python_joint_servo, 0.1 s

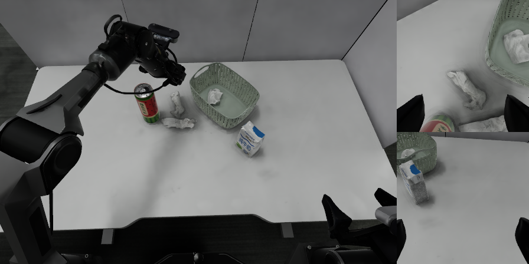R joints 2 -1 -24 2 58 -5, 116 -297 222, 88 6 -48, 8 -100 3, 99. L joints -22 121 -111 -1 57 5, 484 82 167, 39 -20 -90, -47 -88 0, 70. Camera 23 4 678, 47 -1 -88, -2 -100 0
right.servo_j([0.033, -0.011, -0.417, 0.029, 1.019, -0.085])
right.gripper.move(0.099)
left.servo_j([-0.390, 2.105, -1.936, -0.012, 0.999, 0.082])
left.gripper.move(0.070)

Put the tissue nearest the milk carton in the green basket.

right.servo_j([0.036, -0.011, -0.418, 0.035, 1.020, -0.083])
right.gripper.move(0.100)
left.servo_j([-0.396, 2.188, -2.020, -0.049, 1.044, 0.032])
